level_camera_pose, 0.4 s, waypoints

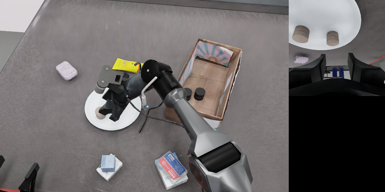R -126 620 418, -68 73 7, -14 -4 -99, 46. L -312 579 220, 20 8 98, -98 -6 20, 86. Camera 704, 0 81 59, 100 0 0
R469655354432573507486496401046 L422645305520508598402494520086

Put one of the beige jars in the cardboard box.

R465657357432572512482500402045
